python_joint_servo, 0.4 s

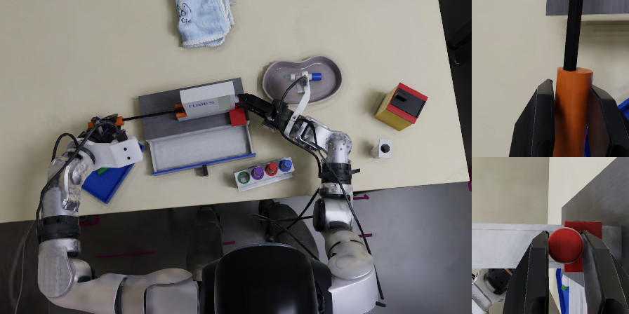R joints -38 -7 -15 30 80 64 4, 361 0 80, 55 83 -10, 2 -13 -99, 16. L joints -17 78 -18 14 -1 -18 -35, 333 266 75, 69 -31 -66, -71 -8 -70, 18. Camera 114 31 921, 15 -1 -99, -7 -100 0
right.servo_j([-0.672, -0.114, -0.259, 0.527, 1.393, 1.114, 0.069])
right.gripper.move(0.016)
left.servo_j([-0.301, 1.356, -0.307, 0.241, -0.024, -0.309, -0.607])
left.gripper.move(0.018)

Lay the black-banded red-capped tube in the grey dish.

right.servo_j([-0.700, -0.216, -0.266, 0.635, 1.397, 1.162, 0.186])
right.gripper.move(0.000)
left.gripper.move(0.000)
